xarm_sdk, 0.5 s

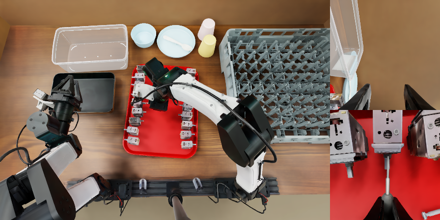R 322 68 71, 3 32 -95, 99 -15 -2, 10. L 355 336 209, 99 -12 -1, 1 2 100, 34. Camera 60 28 787, 31 -1 -95, -2 -100 0
right.set_servo_cartesian([321.8, 67.6, 70.6, -179.0, -18.6, 80.9])
right.set_gripper_position(94)
left.set_servo_cartesian([354.9, 335.8, 209.4, 90.7, 1.1, 83.2])
left.set_gripper_position(307)

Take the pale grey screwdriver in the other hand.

right.set_servo_cartesian([317.1, 42.5, 116.6, -172.8, -29.2, 62.2])
right.set_gripper_position(0)
left.set_servo_cartesian([349.0, 311.1, 207.1, 90.6, 1.0, 80.5])
left.set_gripper_position(317)
